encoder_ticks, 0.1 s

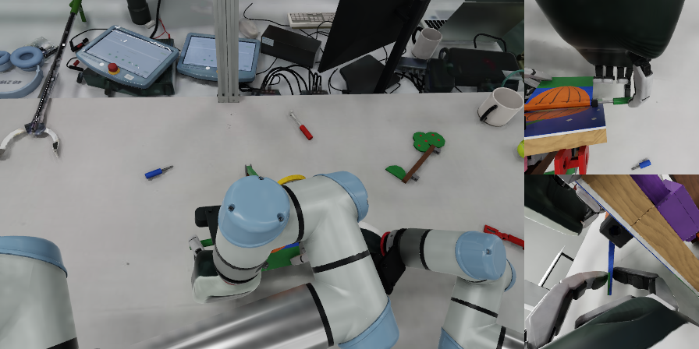R joints 34 -82 93 -20 99 -208, 419 -117 73, -39 91 -15, 65 15 -75, 4, tips 22 116 198, 29 135 200, 11 102 144, -14 105 142, -31 108 141. L joints -21 -171 -59 -254 108 -123, 439 85 120, 78 37 -51, -50 -13 -86, 14, tips -28 104 207, -30 133 209, -15 98 148, 10 103 143, 26 109 141. Camera 189 -13 804, 52 -6 -85, -5 -100 4
2439,1114,3106,1823,3178,-317,4,22,116,198,29,135,200,11,102,144,-14,105,142,-31,108,141,1814,102,1374,-838,3273,654,14,-28,104,207,-30,133,209,-15,98,148,10,103,143,26,109,141

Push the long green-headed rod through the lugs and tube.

2434,1112,3103,1832,3170,-308,0,22,115,199,29,134,200,11,102,144,-14,105,142,-31,108,141,1814,101,1379,-835,3270,663,0,-28,104,208,-30,133,209,-15,98,148,10,103,143,26,109,140
